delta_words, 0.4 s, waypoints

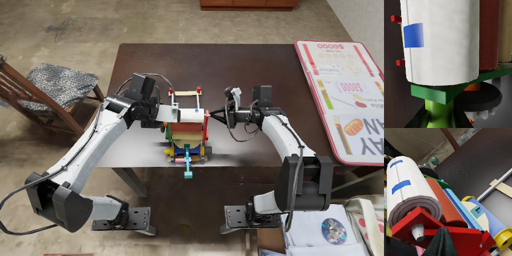R 90 622 430, -91 33 24, 38 47 80, 0. L -103 611 420, 29 82 48, -1 51 -86, 20. Camera 843, 1 86 51, 100 -2 0

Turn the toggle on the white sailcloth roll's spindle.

R left 2 down 6 tipaway 0 L tipaway 0 close 20
